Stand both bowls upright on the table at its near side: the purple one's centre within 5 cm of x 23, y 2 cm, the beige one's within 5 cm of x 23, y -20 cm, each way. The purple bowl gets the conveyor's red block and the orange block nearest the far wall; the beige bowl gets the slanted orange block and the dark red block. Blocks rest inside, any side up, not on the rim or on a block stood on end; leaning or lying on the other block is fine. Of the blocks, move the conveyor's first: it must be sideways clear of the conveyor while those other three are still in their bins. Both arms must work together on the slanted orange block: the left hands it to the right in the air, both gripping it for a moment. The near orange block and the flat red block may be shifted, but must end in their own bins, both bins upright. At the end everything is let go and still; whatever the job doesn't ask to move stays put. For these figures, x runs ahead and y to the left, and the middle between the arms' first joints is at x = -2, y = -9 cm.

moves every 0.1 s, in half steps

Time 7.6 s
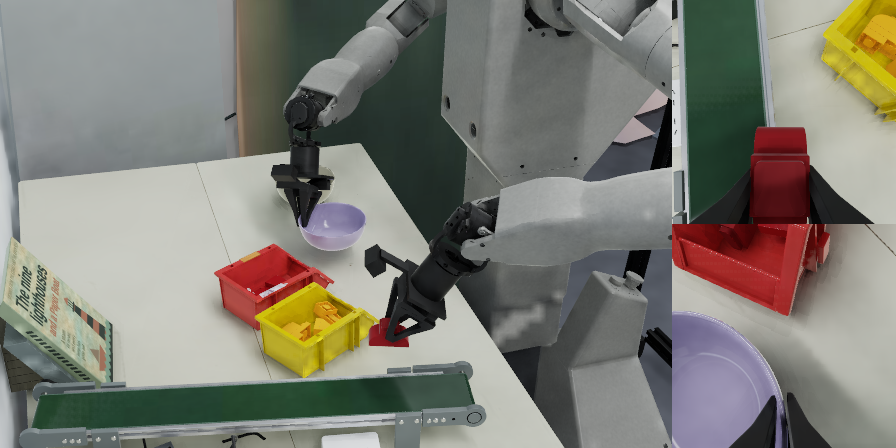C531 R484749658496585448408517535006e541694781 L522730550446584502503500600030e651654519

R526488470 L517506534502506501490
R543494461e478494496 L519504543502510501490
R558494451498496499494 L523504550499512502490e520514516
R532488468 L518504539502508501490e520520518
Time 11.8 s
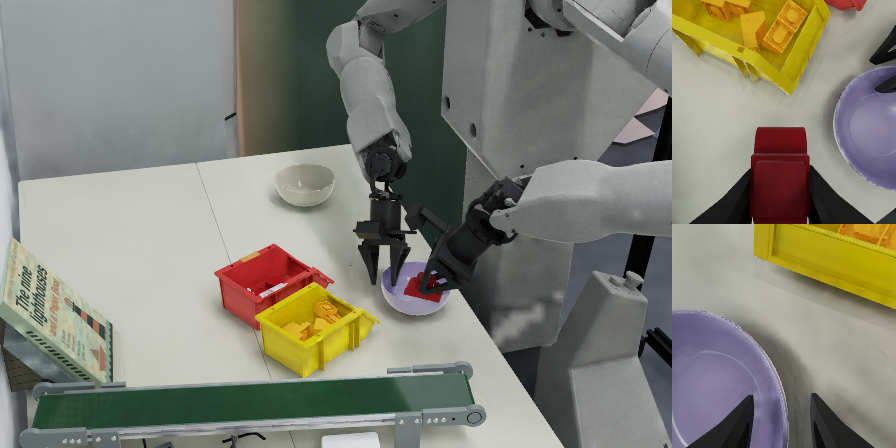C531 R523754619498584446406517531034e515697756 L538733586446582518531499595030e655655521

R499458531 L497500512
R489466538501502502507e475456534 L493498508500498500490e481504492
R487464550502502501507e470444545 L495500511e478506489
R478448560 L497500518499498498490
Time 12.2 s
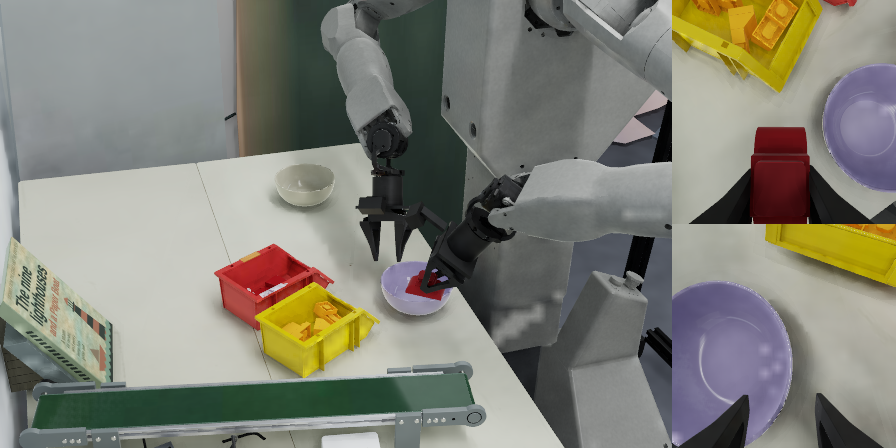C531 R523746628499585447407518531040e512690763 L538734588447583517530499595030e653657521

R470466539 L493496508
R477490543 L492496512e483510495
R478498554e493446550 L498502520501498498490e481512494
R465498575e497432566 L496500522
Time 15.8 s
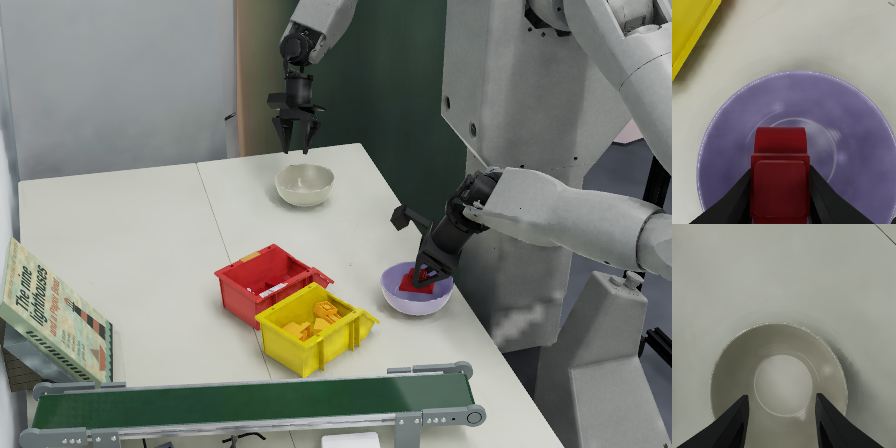C531 R479737715496584447408517535040e540631812 L537751613453588512524500597030e638686532

R473498550 L493514494
R470498552 L498514499
R471502550501502502500 L499514502
R474504545 L499512502
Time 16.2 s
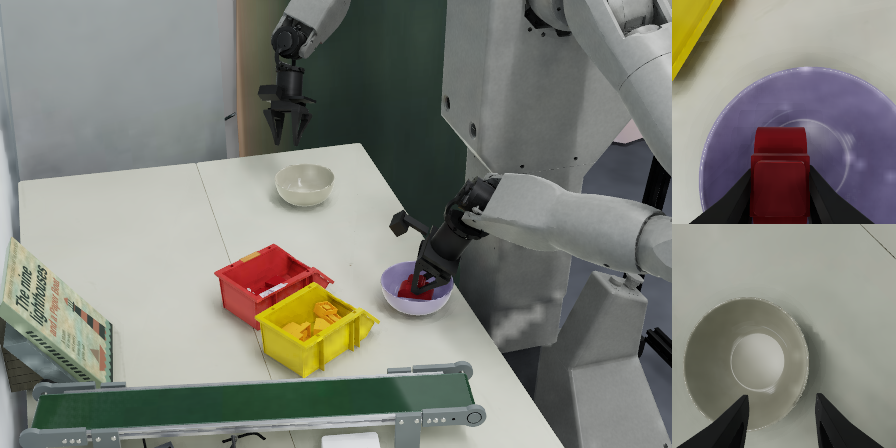C531 R473737724495584446408517536040e542629813 L536753612453588511524501597030e638686532

R482506534 L500508500
R487514515 L499506502
R492520500 L499508502e489500495
R493522494 L499508502e489500495
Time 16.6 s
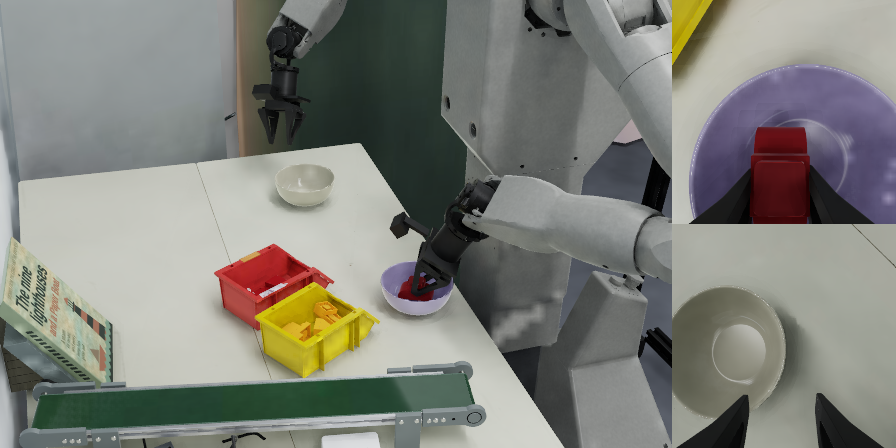C531 R470739727494584447408516536040e541629813 L537754613453588512524500597030e638686532

R496518493 L495504496
R499512498 L495502494
R499512496 L499504496
R499516496 L499506498
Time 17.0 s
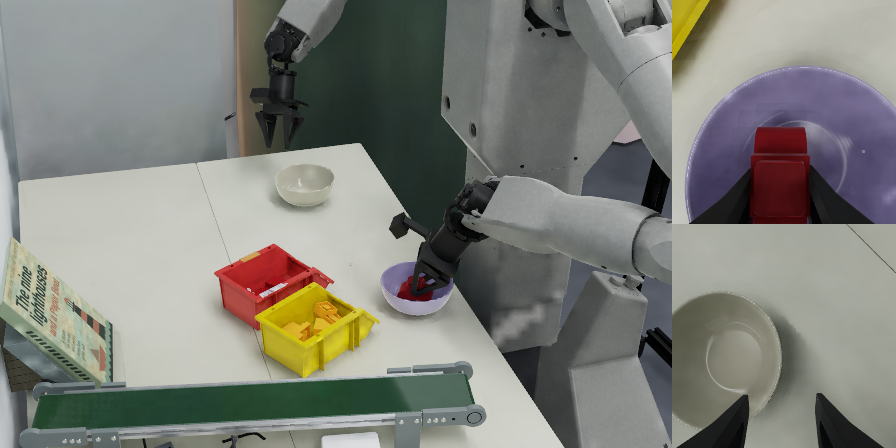C531 R469740726494584446408516536040e540631812 L536754613453588512524500597030e637686532

R500518494 L499508498
R504516493 L499506498
R503510497
R502506501
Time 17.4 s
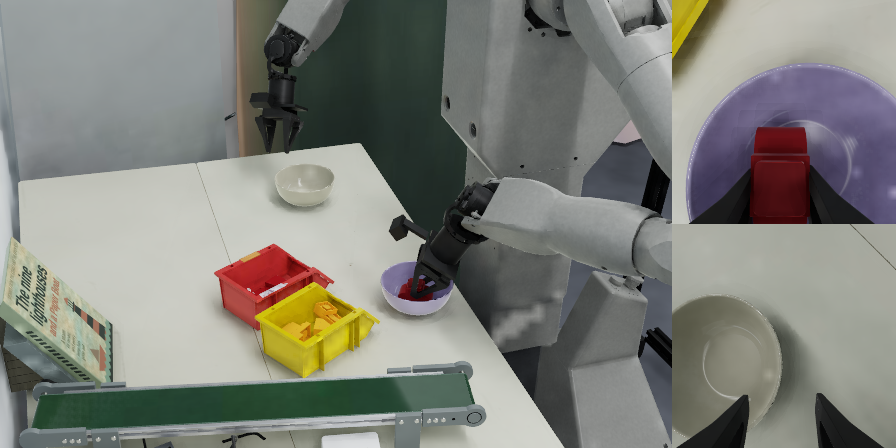C531 R469742725494584446408516536040e539632812 L536755613453588511524500597030e637686531

R501506502
R501506502
R502504501
hold
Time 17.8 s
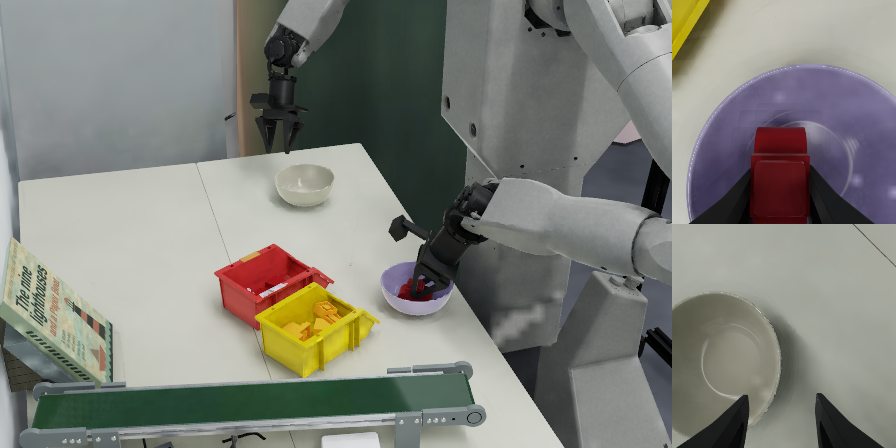C531 R469743725494584447408516536040e538633811 L536755613453588511524500597030e637686531

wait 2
R501520488 L500500500501500498514
R504540474 L500500500501500498512
R508552465 L500500500500500500511
R506550464
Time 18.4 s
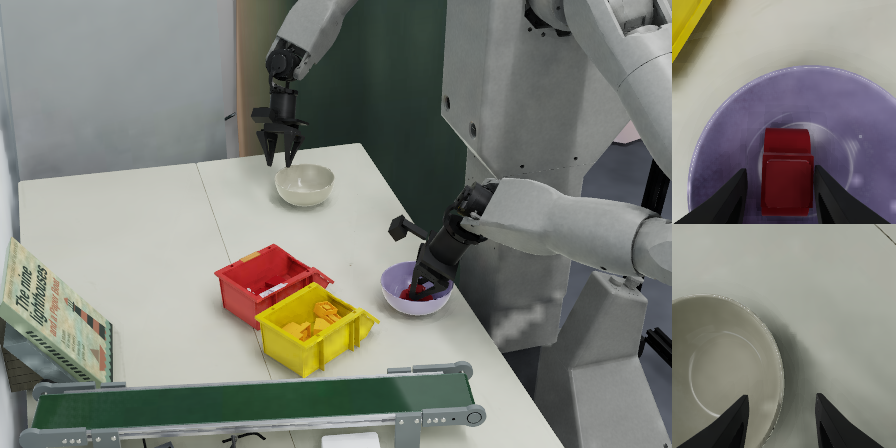C531 R470750721493584447408516536040e535637810 L536755613453588511524500597040e637686531

R502540473 L509480498
R498532479 L515460498
R499522483 L518436495
R497516489 L523432492
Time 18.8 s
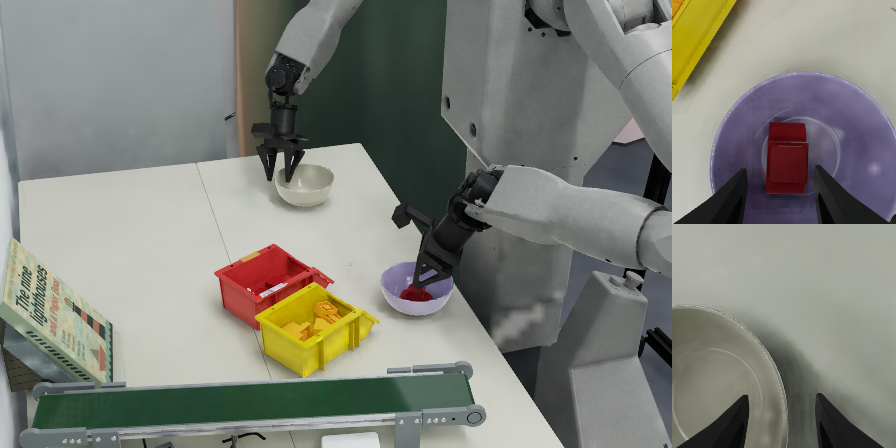C531 R469756717494584447408516536040e531642807 L538747612453587512523500597040e637683529

R498510493 L519448493
R499506496500502500460 L494458479497510497500
R500502500500502500460 L472460467497518495500
R500500500500500500474 L463466468496514501500
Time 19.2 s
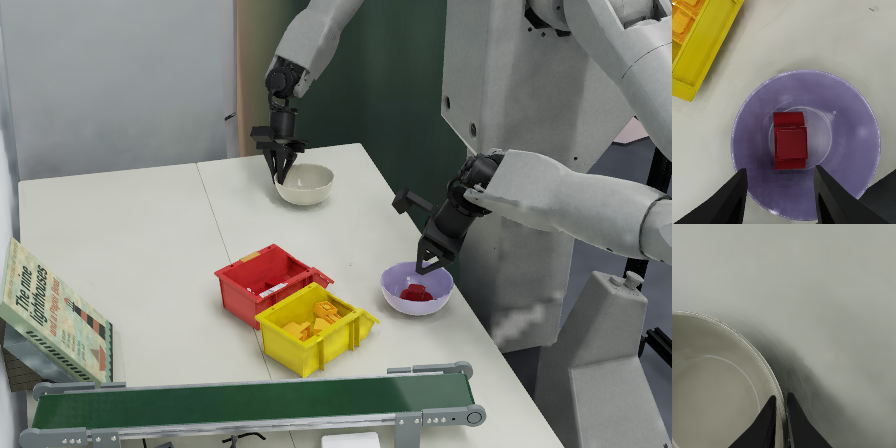C531 R469757716493584447408515536007e531643807 L536739608457589515531499595040e635677524

R500500500500500500493 L451480461493514502500
R500500500501500498493 L451496469497520495500e445472467
R502500501501500498493 L455498470499516498500e447470468
L440494455494518500500e444464465
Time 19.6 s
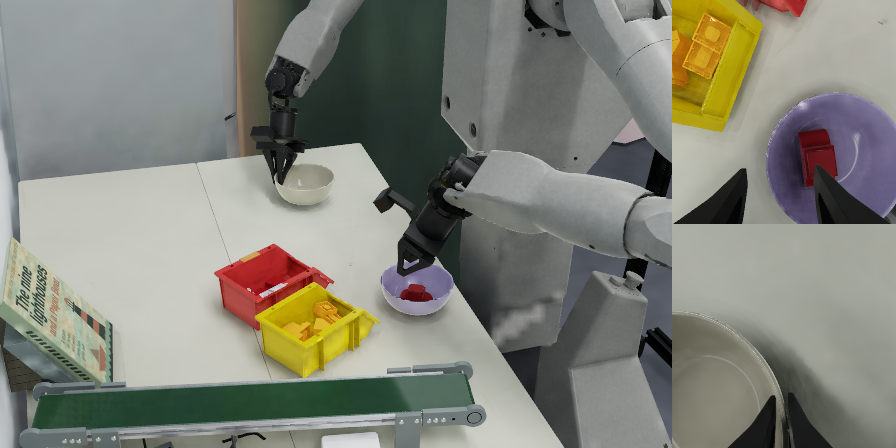C531 R469757716493584447408515536007e531642807 L530737605460590519541499591040e628673519

L432492449494522500500e441466468
R504476495 L422492446494524500500e440470472
R507454490 L420492445494524498500e437472475
R523448473 L422494446492524498500e436472477
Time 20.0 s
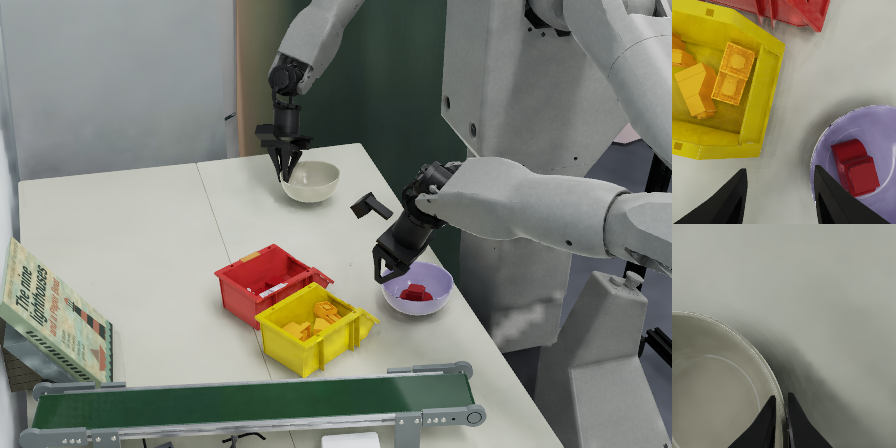C531 R473754715495585447408517536007e532641807 L520737599464590523552499585040e619669515

R524450461 L422492446492526498500e435472479
R520468468 L436492454494520498500e447474482
R528484460 L435492453494518498500e449472483
R535492454499498502493 L435492453494520498500e448474485
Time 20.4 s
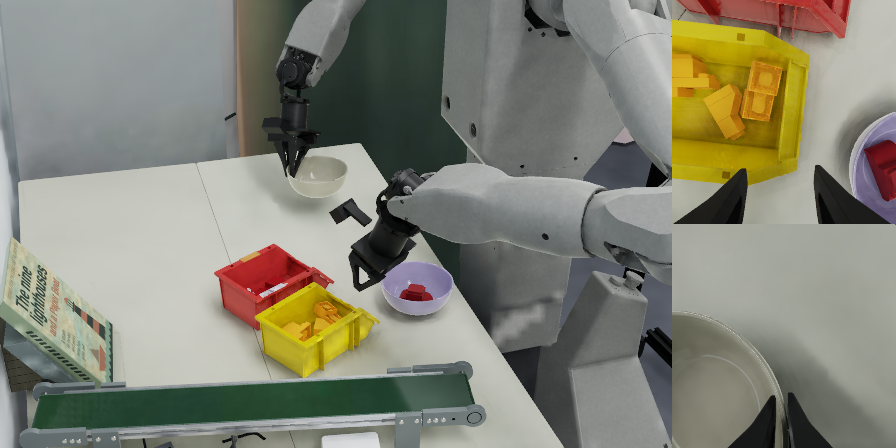C531 R477748708493585448408515537007e533640808 L512737593469592525562499579040e611665512

R536494454 L445492461496516501500e456476487
R541496447 L444490463496514501500e457478489
R543500446 L448490466496514501500
R547502447501498498493 L448490470496514501500
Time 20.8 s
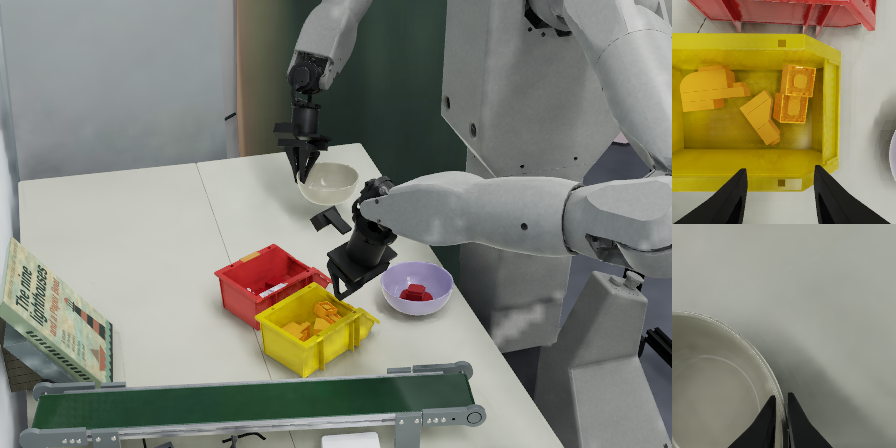C531 R483747698493585447408514536007e531642807 L504737586474593526570500572040e604662510

R551498440 L453498476496510501500
R547498439499496498493e493536488 L460506486497510497500
R552498438e494540486 L462512487495510496500e452490500
R542504458e498530491 L475506493497506497500e463486497
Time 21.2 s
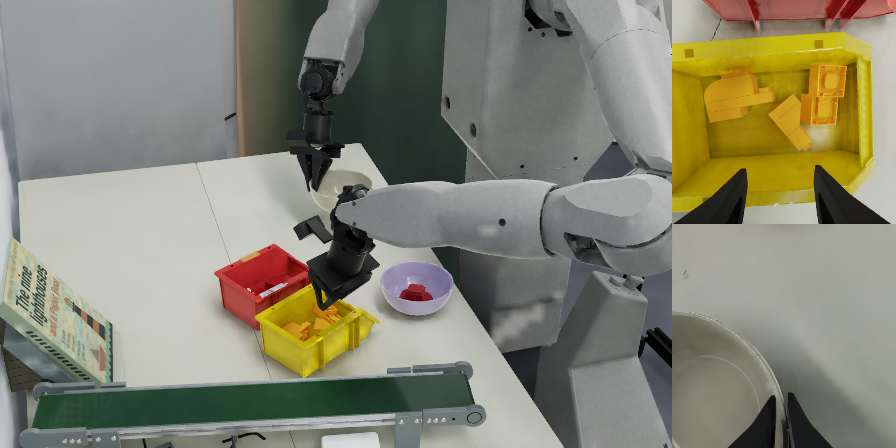C531 R490746687493584446407514534007e529648805 L499740582478595525574500567040e597661511

R555508456 L475504495496504499500
R552508451501498498493 L474508496494502498500
R549500441 L481522501492502493500
R534496456 L495520509496502493500
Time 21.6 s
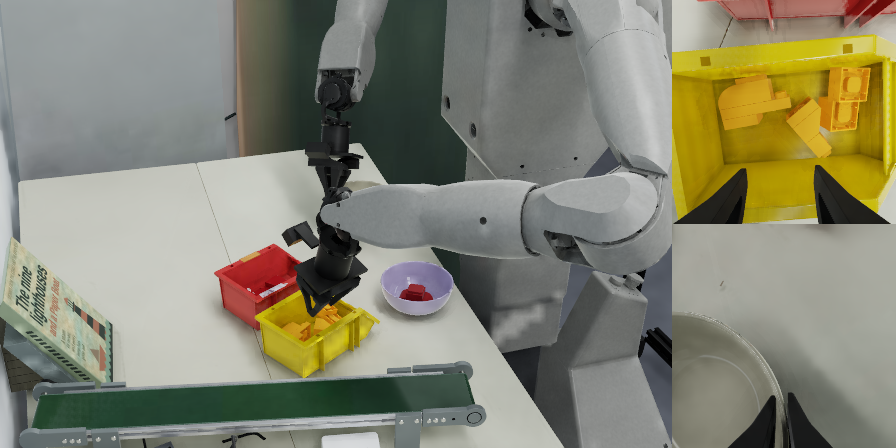C531 R499748678495584446407515533007e527654802 L495743582482596521575500566040e591661511

R529508465499496498493 L493516508497502497500
R524518474 L491512503494500498500
R526520470 L493516502495498496500e457472496
R521512477 L489506501e466474496
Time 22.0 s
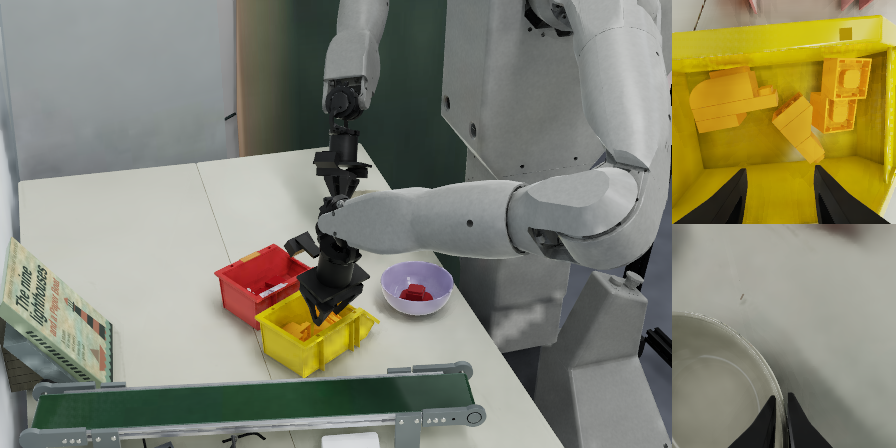C531 R504750672496584446407515532007e525659799 L497748582486597519575498566040e586659511

R512514489 L479496502496500501500
R504520495 L481500501496500501500
R501522498 L491508503496500499500
R501518496 L499512504
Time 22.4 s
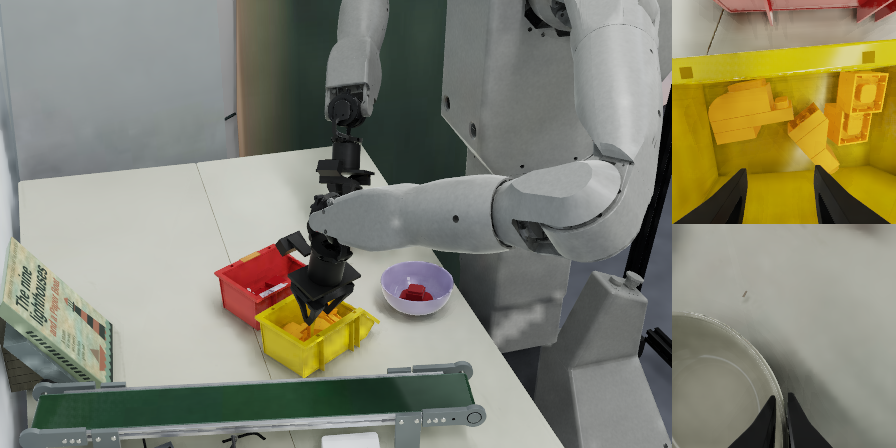C531 R504754671496585447407516532007e525661797 L494748583486598517575500566040e582657511

R503510497 L499506504497500497500
R503510497 L493504502e479488500
R501514498 L491502502498500499500
R502516499 L487500500496500501500
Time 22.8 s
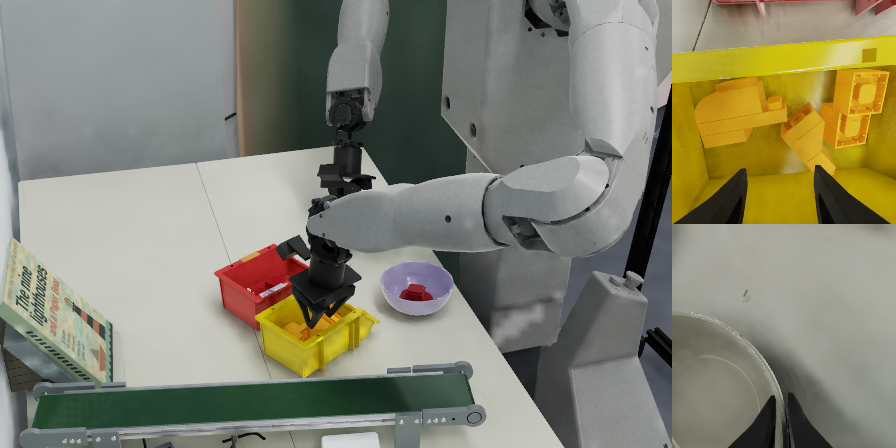C531 R505756671496584447406516532007e525663796 L494750583488598515575499567040e579656511

R502512499 L496506501
R501504498500500500529e508510500 L494500505
R498500499500500500529e508506500 L491494502
R508504502501500498522
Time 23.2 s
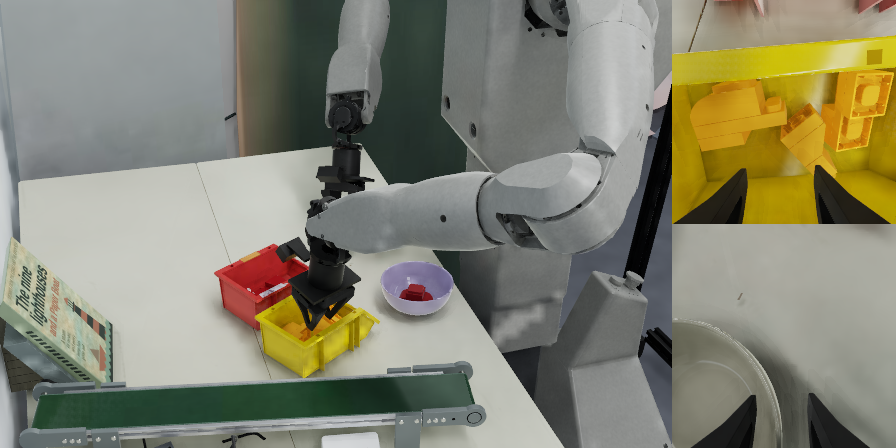C531 R505757670495584446407515532033e526664796 L494751583488598514575499567040e577655512

R509506505
hold
hold
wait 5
R501496502 L501506502
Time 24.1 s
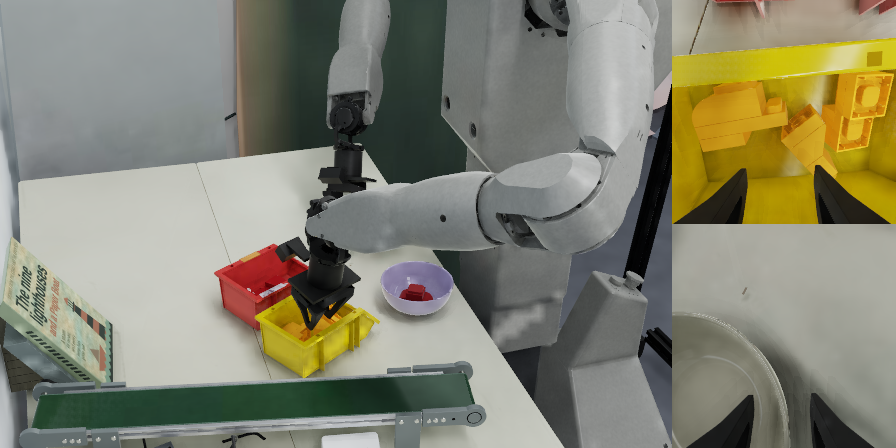C531 R505757670496584446407516532034e526664796 L494750583488598514575499567040e577655512

R501490504 L500510506
R500490508 L502512507
R500488508 L502514507501502498500
R500486508 L504516507
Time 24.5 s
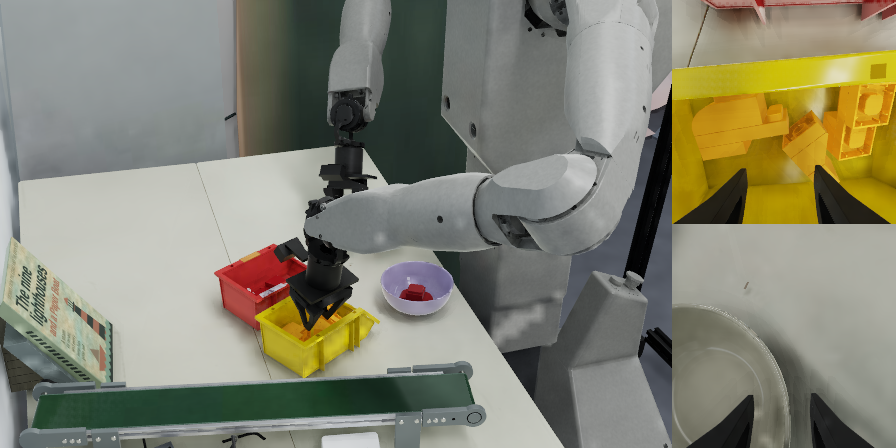C531 R506756672496585447407516532034e526663797 L493752584488598514575500566040e576656512

R498486506 L502514507e505520506
R498486506 L508514509500502500500e508522507
R498486508 L514520510
R500488506 L515520506
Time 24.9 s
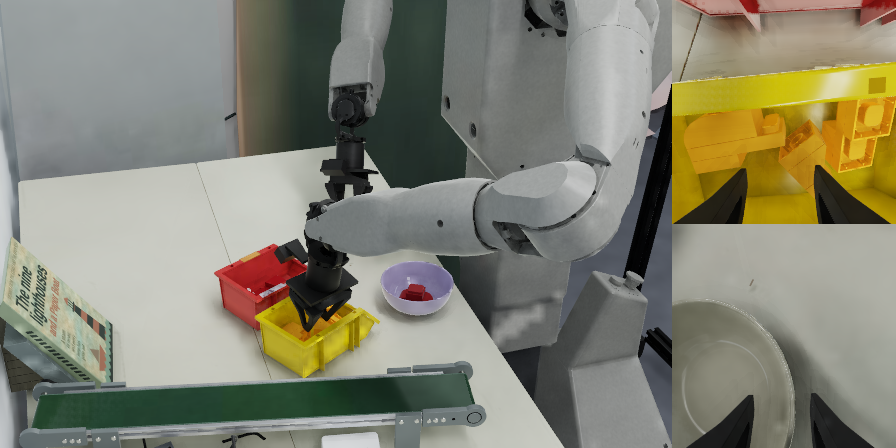C531 R507754673497585447407516532034e527661799 L493754586487598514576501565040e576659513

R498488508 L512516508
R498486508 L508514507
R498486508 L509512505
R496486507 L509514505
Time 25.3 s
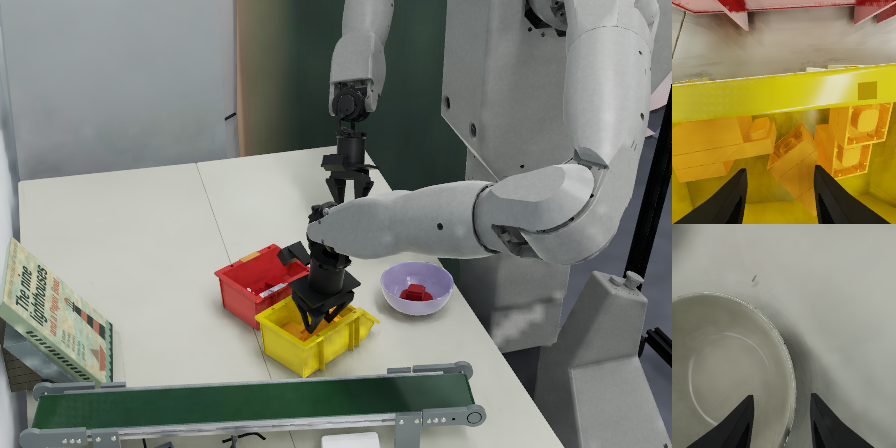C531 R507752675497585447407517532034e528659800 L494755587487598514576501565040e576660514

R496486507 L507518504
R496486505 L505516504
R496486505 L503518503
R496486505 L503518505
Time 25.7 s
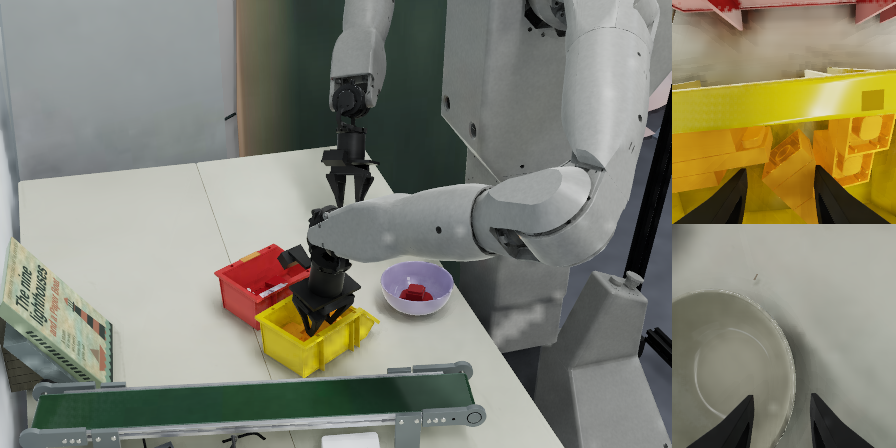C531 R507750676497585447407517532034e529657801 L494757587487598514576501565040e576661514

R496486505 L505520504
R494490505 L508514502501502498460e505514504
R498494501 L506508500501502498460
R496496499 L507506498501500498471
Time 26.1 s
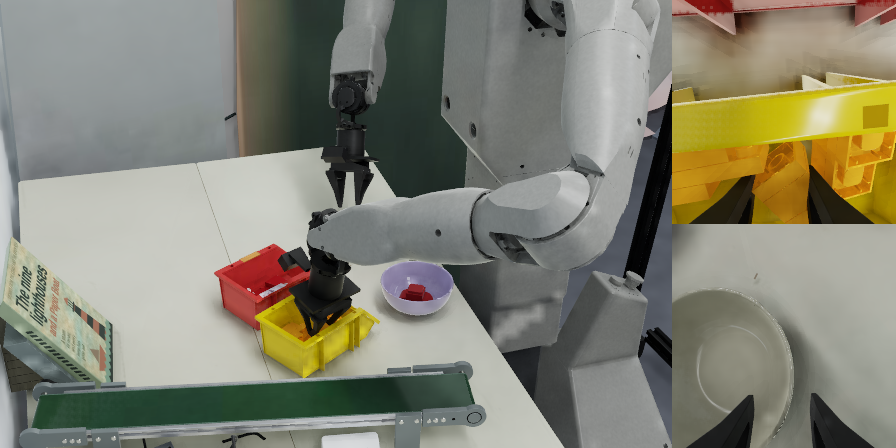C531 R507749677497585447407517532034e529655802 L494759588487598514576500565030e576663515

R496496499 L507506498501500498471
R496496499 L505504497501500498471
R496496499 L505504497
R496498499 L505504497
L502504499
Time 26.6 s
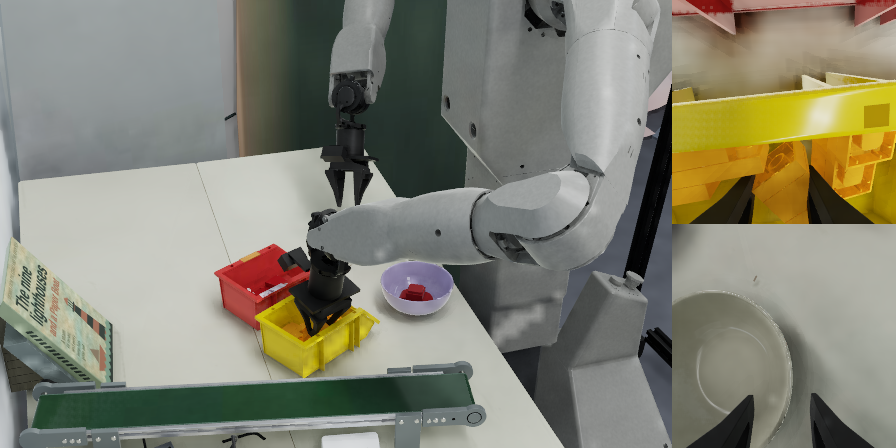C531 R507749677497585447407517532034e529655802 L494759588488598515576500565030e576663515

L502504499
L502504499
L502504499
L502504499
hold
R501480511 L502486499
R501462523 L502468499
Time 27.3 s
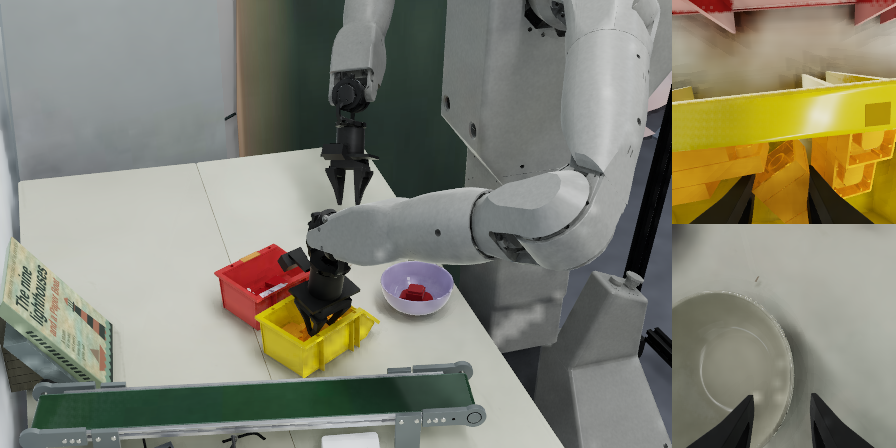C531 R507746678497584446407517532034e530654803 L495759588489598515576499565030e576662515

R501450519488500497500 L499436502505500504490
R500452508479500494500 L489406503513502512490
R500466494478500491500 L485398502522504517490
R498476487478502491500 L493410504528506519490
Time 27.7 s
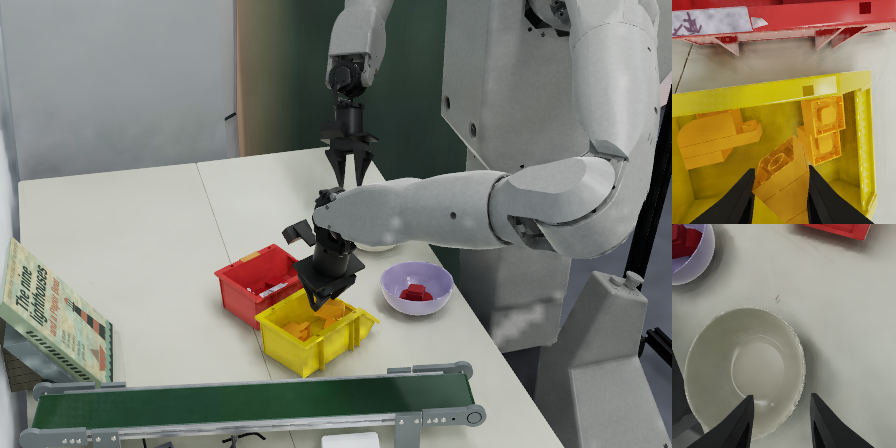C531 R508737678502576435408526528034e533646807 L495744590484595527578496562030e582655511

R498486485483502493500 L498440501519504514490
R500490485483500493500 L502454513521506513490
R502488478476500489500 L503454532531510515490
R501486475472500488500 L506454543536510519490e547504495
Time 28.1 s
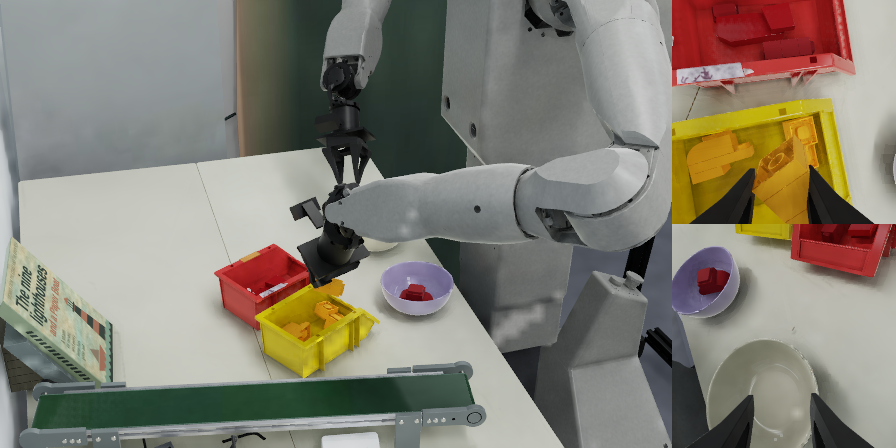C531 R507733674506565424410536524034e533647806 L495735594476586545582493557030e589652508

R499486475474500490500 L509462540534510518490e547510497
R504486474474502488500 L518474545536510519490
R506486473472502488500 L524482547535510515490
R504488472472500488500 L517476547533510514490
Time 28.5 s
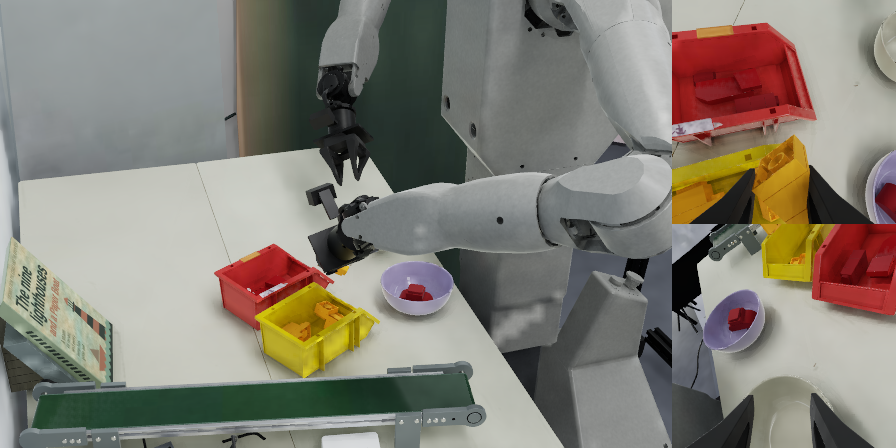C531 R507729668510547412413547516034e532649805 L498730603470569566587490549030e596654508

R504490474474500488500 L512470545535510517490
R504488472474500488500 L508468544534510518490
R506486473472500488500 L508470542534510518490
R504488472472500488500 L510474543535510517490
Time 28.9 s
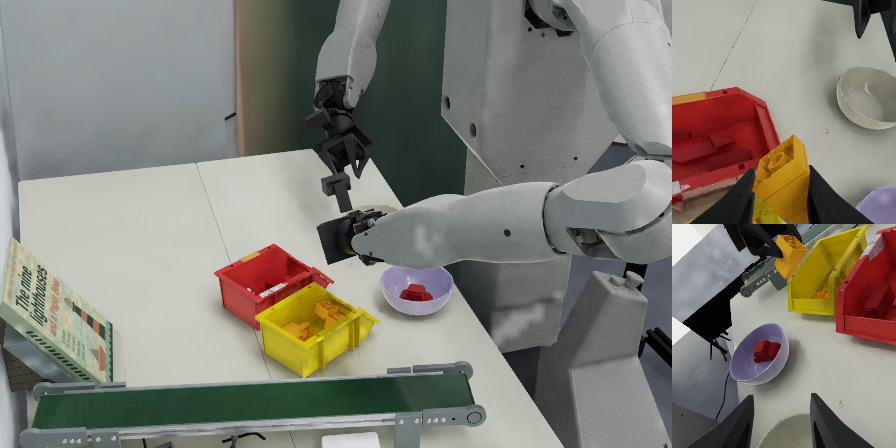C531 R507726663513531406417555507034e530654803 L500725611469549581591490541030e598655508

R505488470472500488500e503544484 L509472547535512517490
R505486468472500488500e503548482 L508470550535512517490
R512490466471500485500 L507468552534510518490e495542517
R517496465475500486500 L508470550534510518490e494546521
